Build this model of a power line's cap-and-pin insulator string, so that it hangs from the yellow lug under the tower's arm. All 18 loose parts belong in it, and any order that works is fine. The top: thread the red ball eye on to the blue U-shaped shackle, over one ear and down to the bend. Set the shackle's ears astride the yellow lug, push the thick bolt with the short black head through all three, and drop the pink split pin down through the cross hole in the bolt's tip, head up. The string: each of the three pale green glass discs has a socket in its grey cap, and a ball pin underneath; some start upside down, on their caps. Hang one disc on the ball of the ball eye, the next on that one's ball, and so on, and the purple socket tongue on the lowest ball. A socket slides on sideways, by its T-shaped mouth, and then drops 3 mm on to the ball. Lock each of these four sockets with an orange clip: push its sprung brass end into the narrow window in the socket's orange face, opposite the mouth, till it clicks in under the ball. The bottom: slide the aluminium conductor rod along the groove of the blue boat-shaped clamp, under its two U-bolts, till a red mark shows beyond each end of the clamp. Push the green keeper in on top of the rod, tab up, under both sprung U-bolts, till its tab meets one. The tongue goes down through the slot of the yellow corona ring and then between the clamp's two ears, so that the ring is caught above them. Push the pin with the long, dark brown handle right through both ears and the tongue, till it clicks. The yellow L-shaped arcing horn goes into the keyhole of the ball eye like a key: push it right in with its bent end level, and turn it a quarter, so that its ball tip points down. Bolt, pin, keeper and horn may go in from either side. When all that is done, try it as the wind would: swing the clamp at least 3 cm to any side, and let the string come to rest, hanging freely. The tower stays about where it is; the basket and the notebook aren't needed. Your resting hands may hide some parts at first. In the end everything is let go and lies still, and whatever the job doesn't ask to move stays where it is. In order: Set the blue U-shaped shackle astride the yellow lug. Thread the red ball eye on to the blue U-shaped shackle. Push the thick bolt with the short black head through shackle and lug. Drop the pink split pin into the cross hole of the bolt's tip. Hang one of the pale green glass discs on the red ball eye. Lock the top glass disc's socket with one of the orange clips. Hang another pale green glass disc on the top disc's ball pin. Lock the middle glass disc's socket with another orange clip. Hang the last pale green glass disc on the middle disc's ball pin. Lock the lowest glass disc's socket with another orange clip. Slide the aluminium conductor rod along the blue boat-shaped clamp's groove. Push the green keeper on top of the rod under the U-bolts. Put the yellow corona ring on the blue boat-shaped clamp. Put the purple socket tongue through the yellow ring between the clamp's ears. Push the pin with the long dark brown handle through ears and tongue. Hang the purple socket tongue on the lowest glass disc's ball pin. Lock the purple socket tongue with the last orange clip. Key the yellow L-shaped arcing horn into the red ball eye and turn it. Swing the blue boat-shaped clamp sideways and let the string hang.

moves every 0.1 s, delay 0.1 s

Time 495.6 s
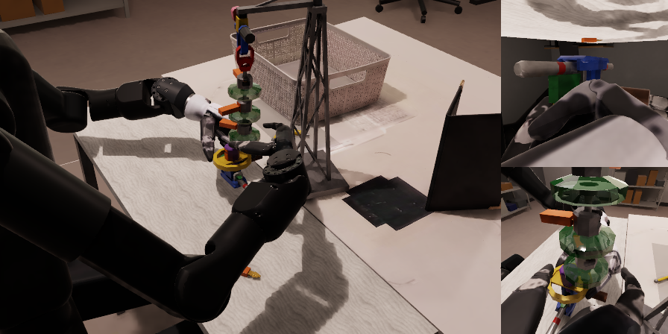C535 R497637468426525562564501577082e480637372 L489649468503508400600498503072e397645509

R495505504e502498498
R497504501499500499465
R502500499499501499465
R502500499499501499486
R502499500500500499489
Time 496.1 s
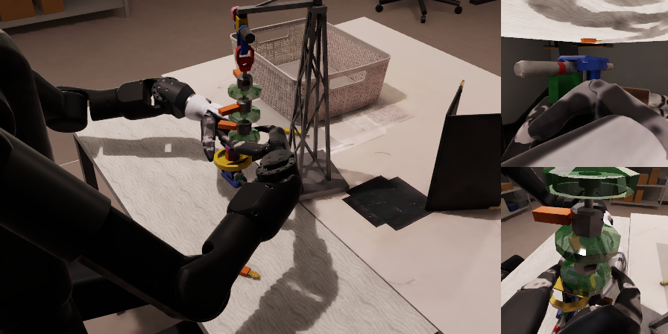C535 R495639470425526561564502577061e480637372 L489649468503509400600498503072e397645509

R502499500500500499489
R502500500500501500489
hold
hold
hold
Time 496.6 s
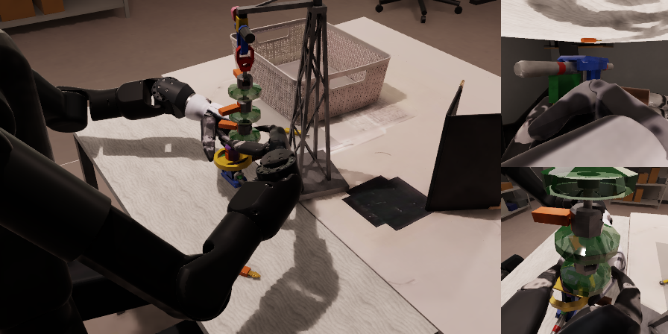C535 R495638470426526562564502577061e480636372 L489649468503508400600498503072e398644509

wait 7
L503500500
L506500501
L507500502
L507499501
L507500502
L507500502
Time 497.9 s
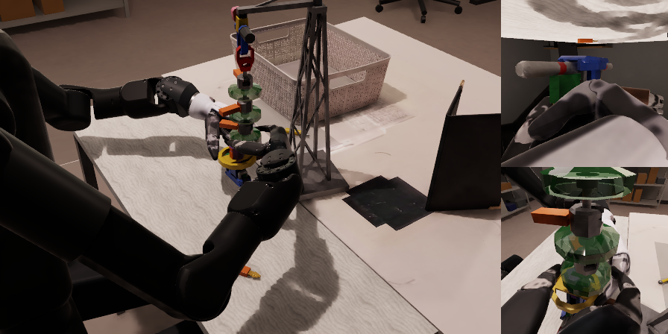C535 R496638470426526562564502576061e480637372 L491649469503509400600498502072e400644509

L507500503
L507500504
L508499504
L508499504
L508499505
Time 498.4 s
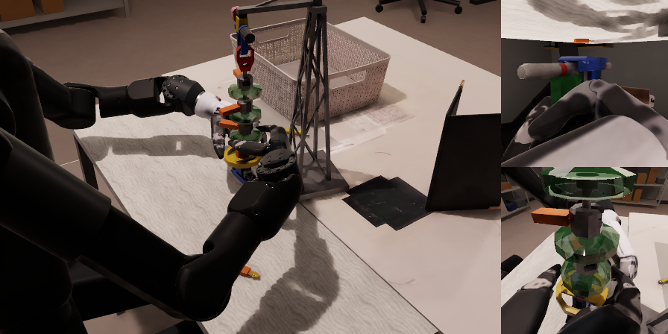C535 R496638470426526562564502576061e480637372 L494649471502509400600498502072e402642508

L507500504
L505500503
L503499503
L502499502
L502499502
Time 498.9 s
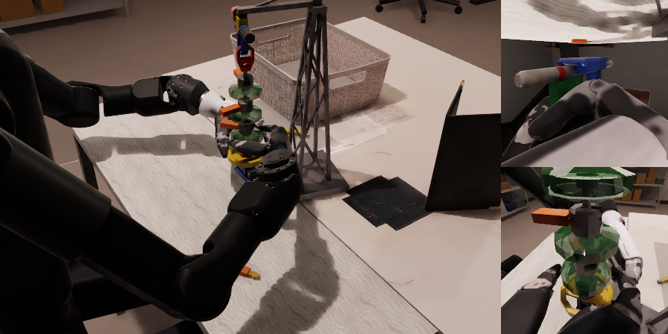C535 R496638470426526562565502576061e480636372 L496649471502509400600498502072e404641508

L502499502
L502499502
L502499502
L502499502
L502499502
L501500502
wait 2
L500502500
L500504500
L500506500
L499506501
L499506501
L499505501
L499505501
